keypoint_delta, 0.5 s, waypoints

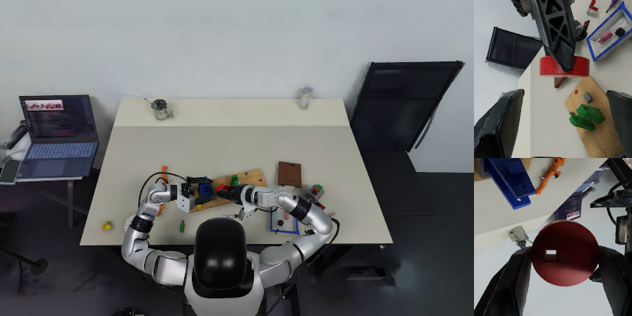R -25 841 449, -77 50 40, -64 -51 -58, 48. L -73 834 446, 94 28 21, -12 83 -55, 63. Camera 1068, 2 82 57, 100 -2 0

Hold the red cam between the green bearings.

R499500500473477474528522525 L520504500498507500501500504
